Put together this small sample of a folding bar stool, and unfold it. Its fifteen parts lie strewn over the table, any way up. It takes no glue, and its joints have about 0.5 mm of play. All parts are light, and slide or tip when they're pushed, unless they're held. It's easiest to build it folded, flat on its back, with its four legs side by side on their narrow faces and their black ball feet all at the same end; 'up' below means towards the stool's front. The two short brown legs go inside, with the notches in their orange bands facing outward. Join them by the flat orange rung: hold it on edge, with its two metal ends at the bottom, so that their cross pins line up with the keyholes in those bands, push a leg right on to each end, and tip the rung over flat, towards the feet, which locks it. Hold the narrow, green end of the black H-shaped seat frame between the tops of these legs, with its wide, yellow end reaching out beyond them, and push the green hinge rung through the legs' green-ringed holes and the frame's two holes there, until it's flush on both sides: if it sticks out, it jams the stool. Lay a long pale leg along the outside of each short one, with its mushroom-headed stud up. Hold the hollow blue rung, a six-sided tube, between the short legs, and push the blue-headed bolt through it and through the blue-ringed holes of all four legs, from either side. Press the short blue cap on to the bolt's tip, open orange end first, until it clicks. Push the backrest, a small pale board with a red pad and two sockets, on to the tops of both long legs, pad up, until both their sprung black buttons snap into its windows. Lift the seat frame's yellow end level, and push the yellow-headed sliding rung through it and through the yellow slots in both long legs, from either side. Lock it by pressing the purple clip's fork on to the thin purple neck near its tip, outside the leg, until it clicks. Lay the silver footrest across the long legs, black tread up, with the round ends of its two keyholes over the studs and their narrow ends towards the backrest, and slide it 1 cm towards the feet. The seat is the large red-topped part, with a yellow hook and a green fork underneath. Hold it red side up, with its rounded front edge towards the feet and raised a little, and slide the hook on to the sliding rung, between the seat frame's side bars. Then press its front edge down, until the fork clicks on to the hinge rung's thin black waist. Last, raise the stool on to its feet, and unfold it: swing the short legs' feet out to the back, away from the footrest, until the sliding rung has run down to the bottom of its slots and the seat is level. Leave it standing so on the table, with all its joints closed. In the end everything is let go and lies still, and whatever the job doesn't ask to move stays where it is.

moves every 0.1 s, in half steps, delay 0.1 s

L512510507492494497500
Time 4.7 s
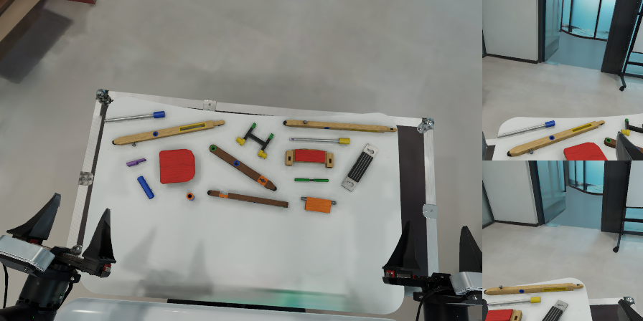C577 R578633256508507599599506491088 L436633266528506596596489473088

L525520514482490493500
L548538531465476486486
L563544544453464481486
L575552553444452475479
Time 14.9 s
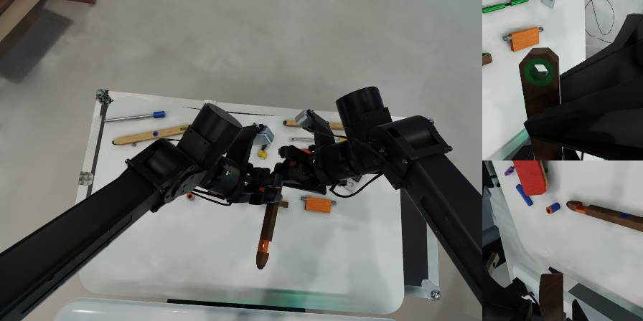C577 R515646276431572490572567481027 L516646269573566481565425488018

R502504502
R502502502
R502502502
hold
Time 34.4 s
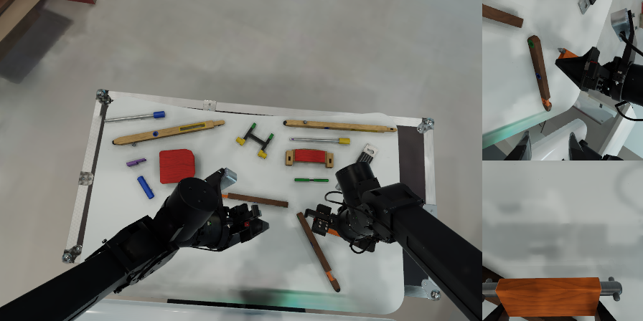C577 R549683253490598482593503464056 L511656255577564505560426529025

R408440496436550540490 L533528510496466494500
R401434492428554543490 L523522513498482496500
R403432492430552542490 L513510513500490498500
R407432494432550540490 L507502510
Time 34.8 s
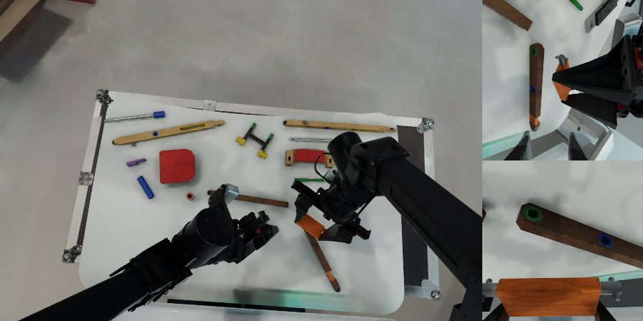C577 R532674255459580456578506437056 L516662254576563516552426542025

R430446496450538531490 L502498508
R450458499463528522490 L500500506
R474474498479514511490 L500502506
R490484497488506505490 L500502506
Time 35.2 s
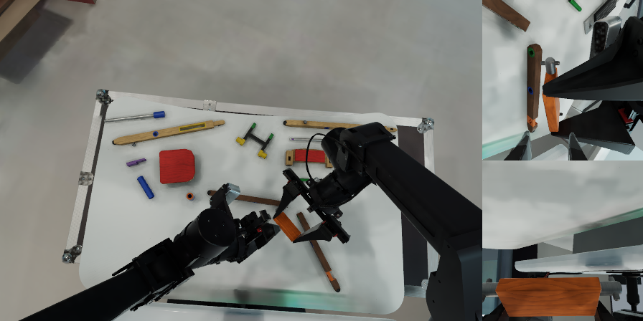C577 R520666255436557449562498421056 L516662254577562517551425542025

R498490496 L500502504
R498492496
R498492496
R498492496
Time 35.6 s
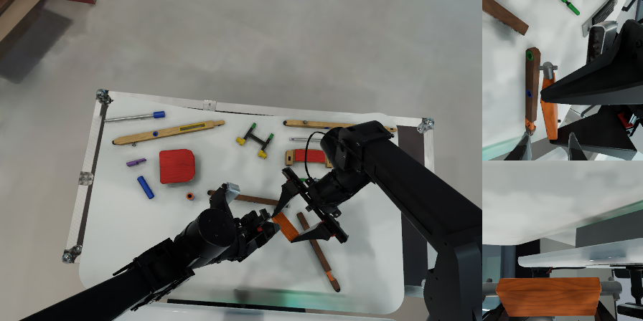C577 R520666255435556448561497421056 L516662255576562518551425542025

R498494496
R498496498
hold
hold
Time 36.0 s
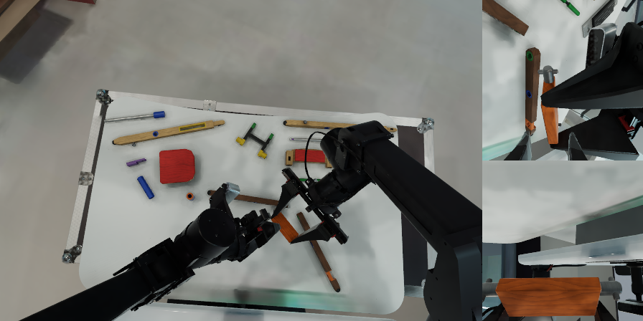C577 R520665254435555448561496421056 L516662255576562518551425542025

hold
L504506502
L510510503
L516512505
L520508507
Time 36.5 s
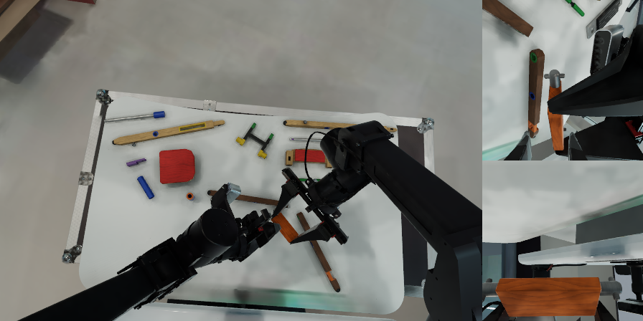C577 R519665254435555448560496420056 L517664255576563518552426543025

L518506507
L516504507
L512502505
L512504505
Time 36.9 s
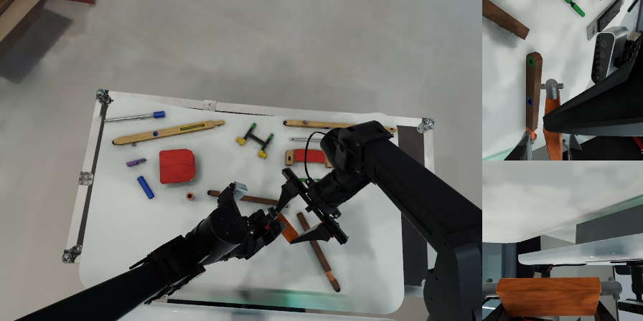C577 R519665254435555448560496420056 L520666256576563518551426543025

L514506505
L512504505
L508498503
L504496502
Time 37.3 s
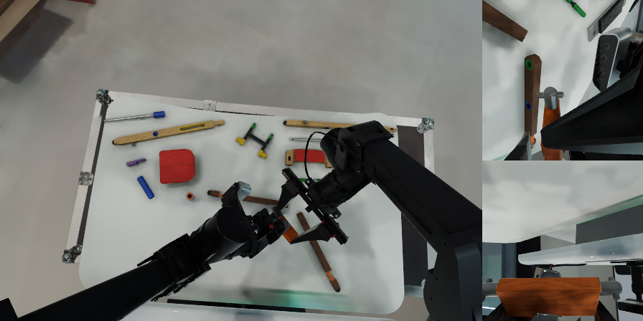C577 R519665254435555448560496420056 L522668256576563518551426543025

L504496502
L502496502
L502496502
L502496502
L502498502500500498475
L500500500500500500475
L500500500500500500488
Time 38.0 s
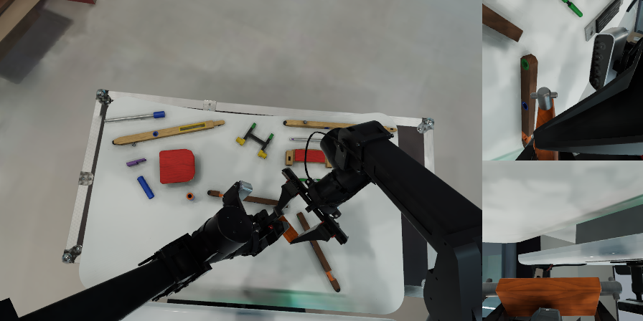C577 R519665254435555448560496420056 L522667257576562518551425543011

L498500500500500500493
L498500500500500500493
L500500500500500500493
R500500500500500500514
R500500500500500500514
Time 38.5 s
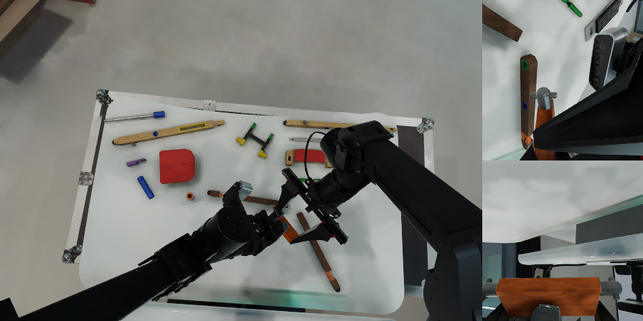C577 R519665254435555448560496420057 L522667257576562518551425543008

R502500500500500500512
hold
hold
hold
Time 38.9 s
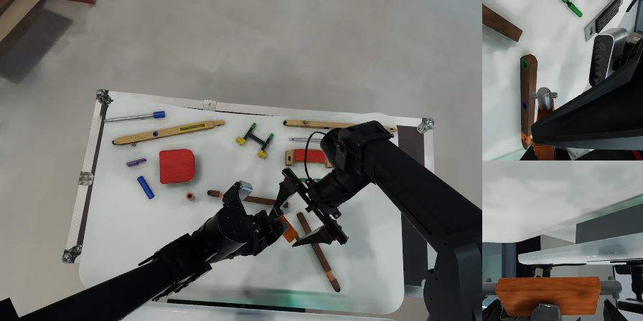C577 R519665254435554447560496420069 L522667257576562518551425543008

hold
R508496505
R515490511
R525482518
R534478524
R533482518
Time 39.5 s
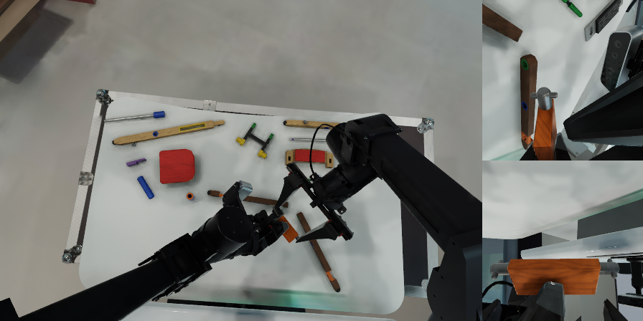C577 R522661257434554448560497420069 L522667257576562518551425543008

R527488510
R514498501
R506504498
R504508498
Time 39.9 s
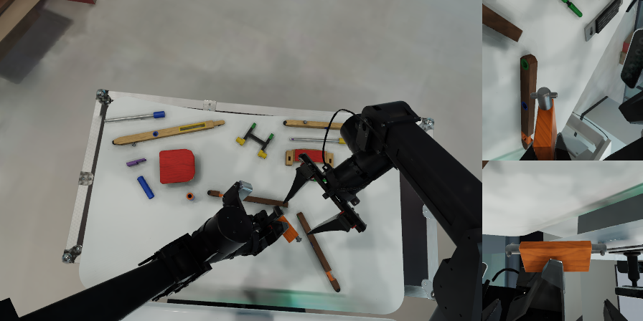C577 R526658260433554449559497420069 L522667257576562518551425543009

R504508498
R504508498
R502504498
hold
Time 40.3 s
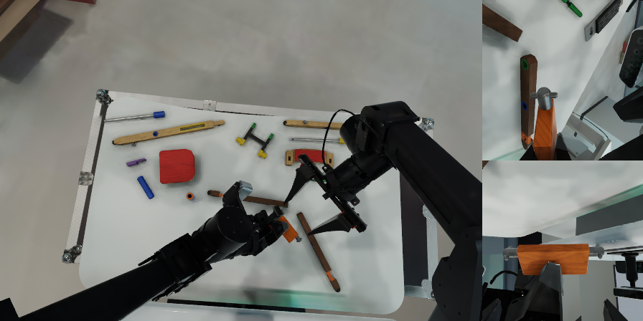C577 R526659260434554448560496420069 L522667257576562518551425543009

hold
hold
R496510504503510492495 L492506493492492504493
R495518508507518484495 L483510487485484509493
R487538521514536463481 L466520472467466520493
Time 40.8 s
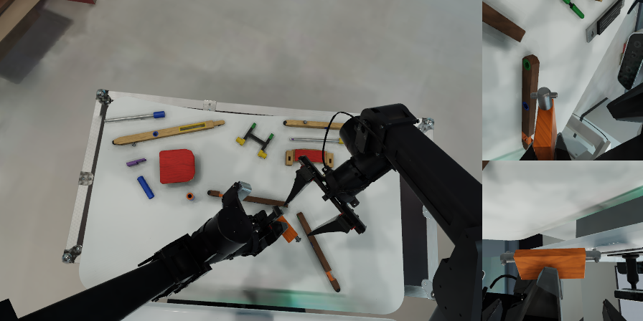C577 R526660259435556449558494419066 L522667256575563519551427545009

R484552533519552449484 L451528461452452527493
R481564545522566439475 L439536452440440534493
R481568553524572434483 L433540450434434536493
R483566553524572436485 L431538448434434538493
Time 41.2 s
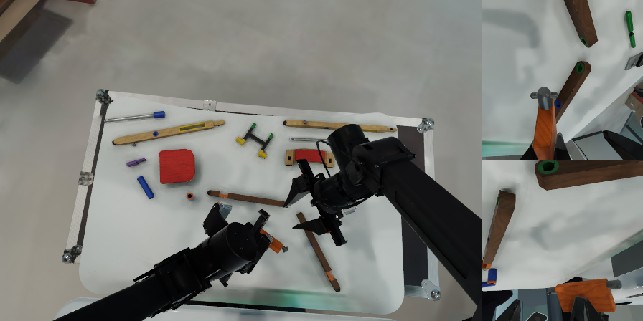C577 R524670262447580474530489405038 L513672249558580517544452576009

R485562551524572438493 L431538446434434538493
R491544543521558455500 L439532454446442533493
R494528534516544469500 L449528461454452529493
R501514522509524485500 L468528474469472518493
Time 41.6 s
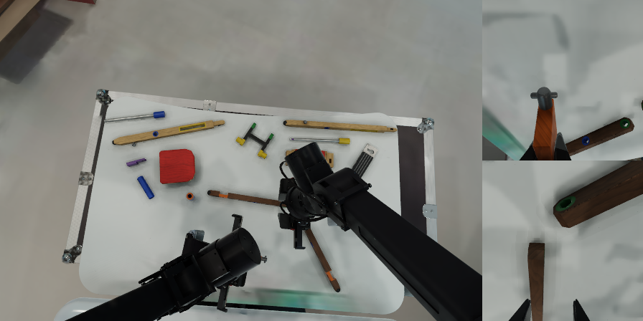C577 R521681267474597498492496400028 L503677241535593504517489598009

R501504514506512494500 L483528483483484509493
R497498512506506500500 L491534491492494504493
R497498512 L496542492
R497498510 L498536494
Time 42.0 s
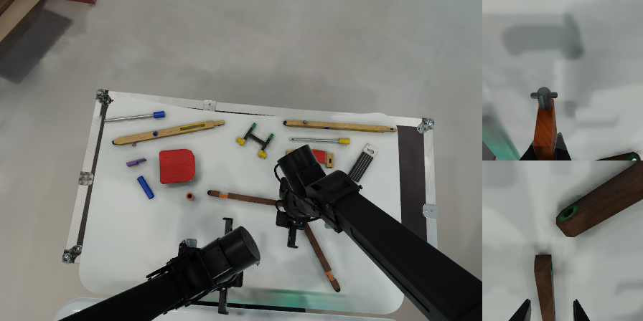C577 R522682268480598502485498401028 L500683239530595499508499600009

R497498510 L498526496
R498498506 L498514496
R498498504 L496510494
L496506494
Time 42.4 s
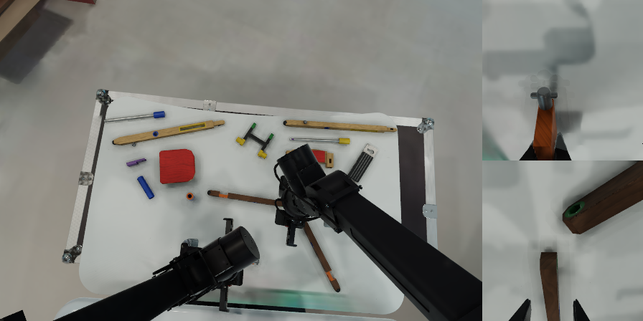C577 R521682269479598503484500401028 L500686239530595499507499600009

L496504494
L496504492
L496504492
L494504494
L496504496
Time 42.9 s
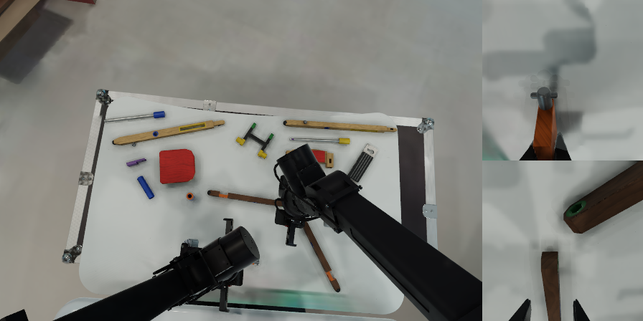C577 R521682269479598504484500401028 L500687239530595498508499600009

hold
hold
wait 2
R498508500
R498516500
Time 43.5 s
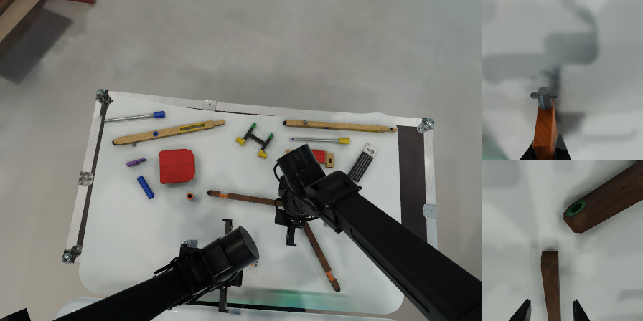C577 R521682269479598504484500401028 L499687239529596498507500600009

R496524500
R496530500
R496528500
R496524500
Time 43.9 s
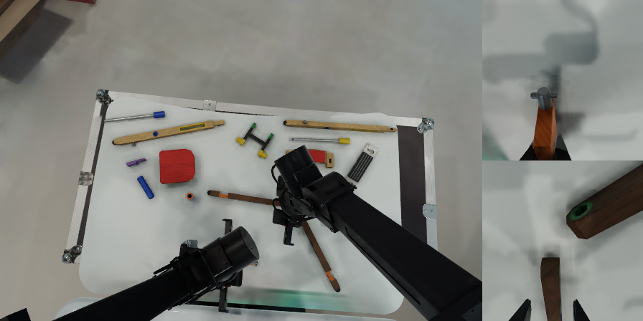C577 R520686270479598504484501401028 L499687239529596498507500600009

R498520498
R498520498
R498520498
R498520498
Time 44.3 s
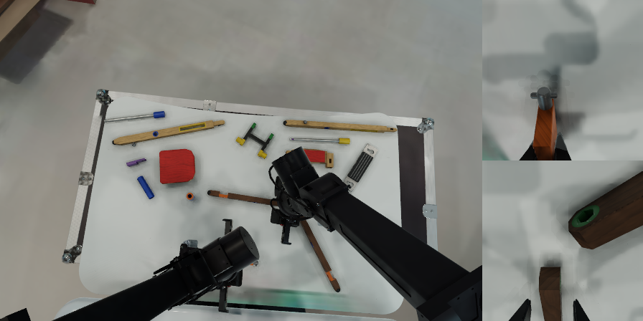C577 R519688270479598505484501401028 L499687239529596498507500600009

R500514498
R500508498
R502506498
R502506498
